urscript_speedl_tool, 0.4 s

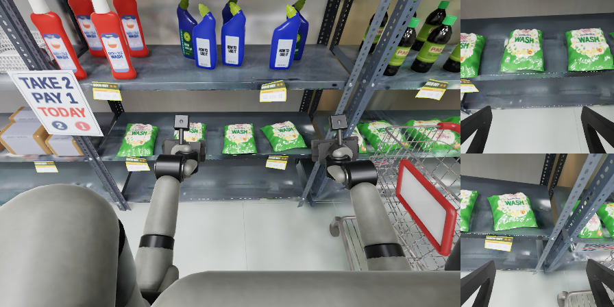R 322 501 539, 12 43 89, 98 -19 -5, 83. L -139 520 544, -2 52 85, 100 4 0, 83. Base. Camera 419, 0 71 70, 100 0 0

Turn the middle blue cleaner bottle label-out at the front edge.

speedl(in_tool([0.162, 0.010, -0.078, 0.04, 0.41, 0.08]), a=5) # right
rq_move(37) # right
speedl(in_tool([0.184, 0.113, -0.067, -0.08, 0.33, -0.26]), a=5) # left
rq_move(36) # left
set_base([0.000, 0.000, 0.000])
